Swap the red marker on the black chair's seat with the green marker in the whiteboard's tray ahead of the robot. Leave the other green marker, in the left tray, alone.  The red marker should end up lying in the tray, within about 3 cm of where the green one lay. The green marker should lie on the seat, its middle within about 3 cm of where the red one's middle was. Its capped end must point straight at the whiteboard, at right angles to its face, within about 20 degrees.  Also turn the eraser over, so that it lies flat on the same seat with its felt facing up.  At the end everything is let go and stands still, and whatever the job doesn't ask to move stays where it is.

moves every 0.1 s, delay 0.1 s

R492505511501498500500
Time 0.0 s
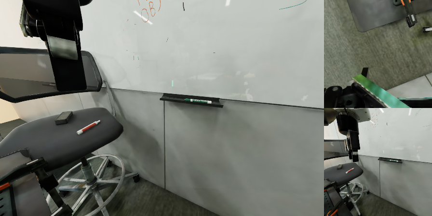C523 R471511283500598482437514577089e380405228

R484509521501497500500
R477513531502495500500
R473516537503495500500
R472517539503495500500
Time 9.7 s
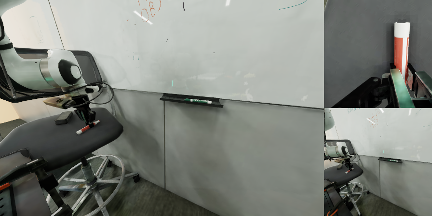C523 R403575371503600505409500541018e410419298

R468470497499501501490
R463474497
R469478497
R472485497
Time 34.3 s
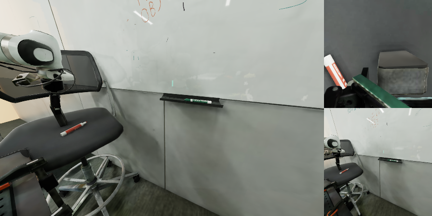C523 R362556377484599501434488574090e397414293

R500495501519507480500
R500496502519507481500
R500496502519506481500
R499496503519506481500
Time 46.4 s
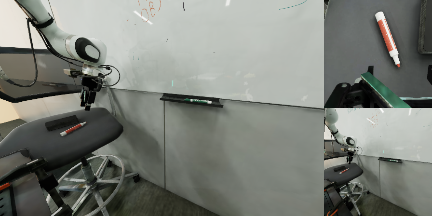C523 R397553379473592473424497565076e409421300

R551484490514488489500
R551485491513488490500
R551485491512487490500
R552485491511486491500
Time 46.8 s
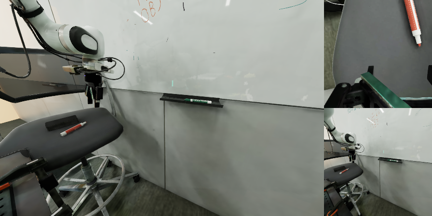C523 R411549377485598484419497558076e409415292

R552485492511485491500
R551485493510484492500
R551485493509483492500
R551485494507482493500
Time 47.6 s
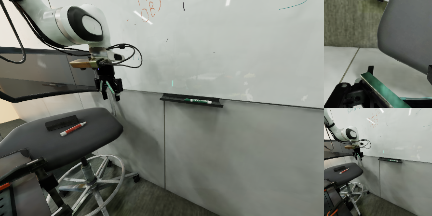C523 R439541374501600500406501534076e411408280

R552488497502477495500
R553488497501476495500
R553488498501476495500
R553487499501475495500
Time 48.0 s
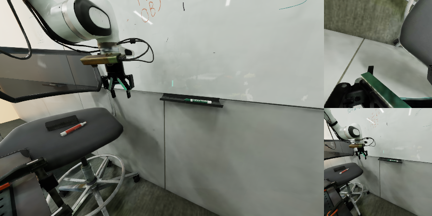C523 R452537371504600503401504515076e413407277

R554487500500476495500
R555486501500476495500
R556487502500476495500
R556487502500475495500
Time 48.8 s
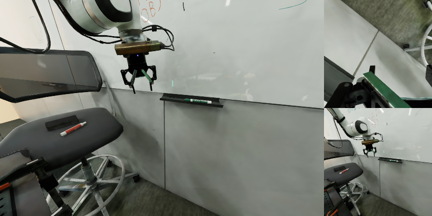C523 R480529367510599509404512474067e417407274

R556493506500476497482
R556494507500477497492
R556494507500477497500
R556494507500476497500
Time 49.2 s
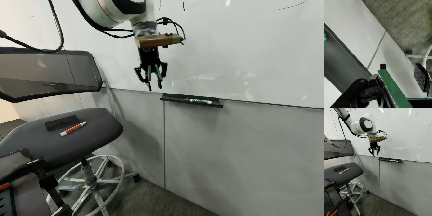C523 R494525365512599512412516455044e421408274

R556494506500476497500
R556494506500476498500
R556494506500476498500
R555494506500476498500
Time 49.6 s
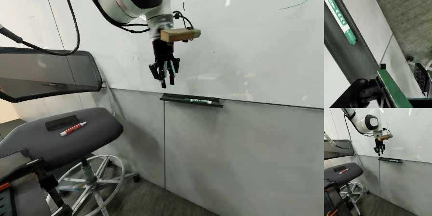C523 R508522364514598516424520438044e425410274

R554494506500476498500
R551495506499478499500
R546496507499480500500
R540498508499482500500
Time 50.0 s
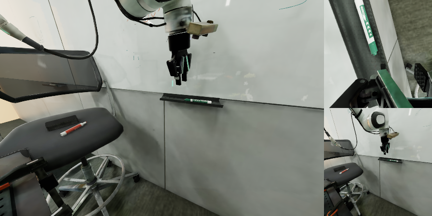C523 R522518362514597519438524425044e430412275

R529501509500486501500
R525502509500488501500
R521502508499489501500
R521502507499490501500
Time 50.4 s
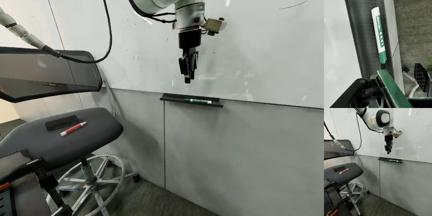C523 R529517362513597521447525419044e434415276

R520502506499491501500
R519502505500492502500
R518503505500492502500
R518503505500492502500
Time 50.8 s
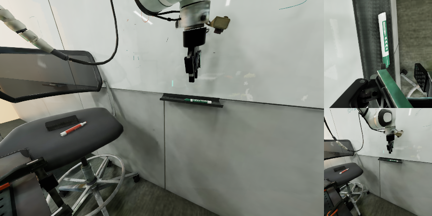C523 R533516363513597521452525416044e436416276

R517503505500492501500
R514503506500493502500
R511504506500495502500
R509505506499496502500
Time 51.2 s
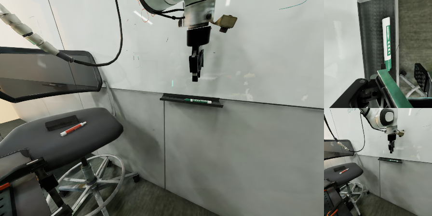C523 R536515362513597522456525414044e438417277

R507505506499496502500
R507505505499496502500
R507505505499496502500
R508504504500497501500
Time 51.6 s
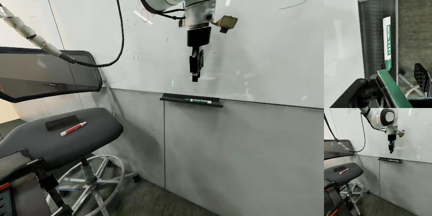C523 R535516363512597522457525413044e439417277

R508501504
R506499503
R502497502
R499497501
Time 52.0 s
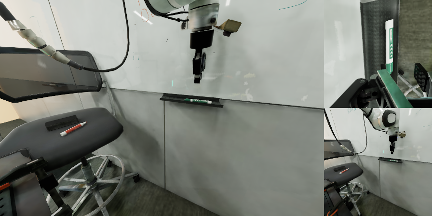C523 R538517363511597522458524412044e441419278

R498497500
R497499499
R498499498
R498499498
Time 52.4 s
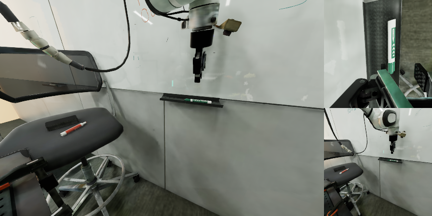C523 R538516364511597522459525412044e441420278

R498499498
R498499498
R498499498
R498499498
R498499498
R501511504
R505522509501499500500
R509533515
R513540520503499499500
R515534520503499498500
R516532520503499497500
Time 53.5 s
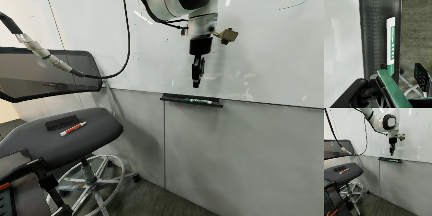C523 R538523365509597522459524412044e443422280

R516527519503499497500
R516524518503499497500
R514517516502499498500
R513516515502499498500
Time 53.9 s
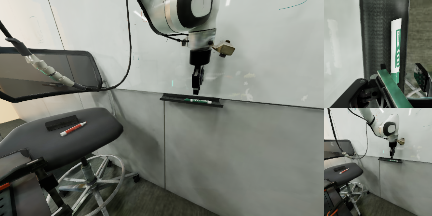C523 R539531368510597523459525412044e446426282

R512515513502499498500
R511515512502499498500
R511515512502499498500
R511514511502500498500
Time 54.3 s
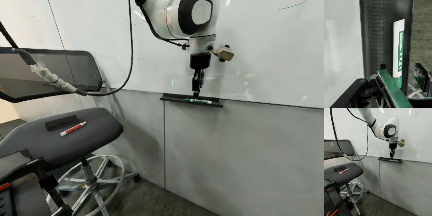C523 R540534369509597523459525412044e448428283

R511513511502500498500
R510514511502500498500
R510512511502500498500
R510510511502499498500
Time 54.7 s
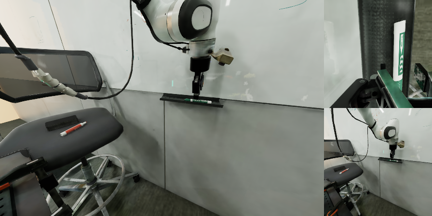C523 R540536369509597523459525412044e449429284

R510508511502499497500
R509506510502499497500
R509505509502500498500
R508505509
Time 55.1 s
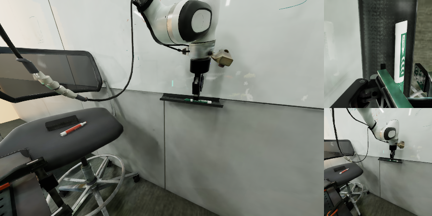C523 R541537370510597524460526412044e449430284

R508505508
R506504506
R504503503
R502501501
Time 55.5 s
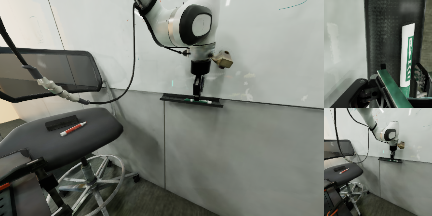C523 R542539372511596525460527413044e450431285

hold
R499498499
R499498499
R498499498
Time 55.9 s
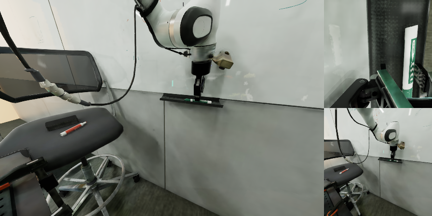C523 R543539372511596525460528413044e451432285

R498499498
R498499498
R498499498
R498499498
R498499498
R498501498
R498502499
R498504499
R498505498
R499506498
R499506498
R499506499500500500480
R500506499500500500480
R500507499500500500484
R500509499500500500494
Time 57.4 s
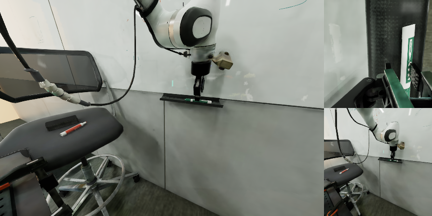C523 R543539372511596525460528413027e451432285

R499510500
R500510500
R500509501
R501508501
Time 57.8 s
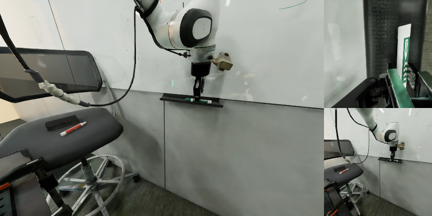C523 R542540372511596525460527413024e451432285

R501506501
R502505501
R502504501
R501504501
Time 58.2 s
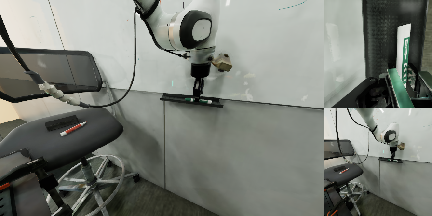C523 R542541372511596525460527413024e451433285

R501503500
hold
hold
hold
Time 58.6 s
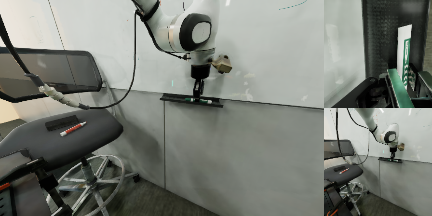C523 R543542372511596525460528413024e451433286

hold
hold
R499499500499500499476
R500499500499500499476
R500499500499500499480
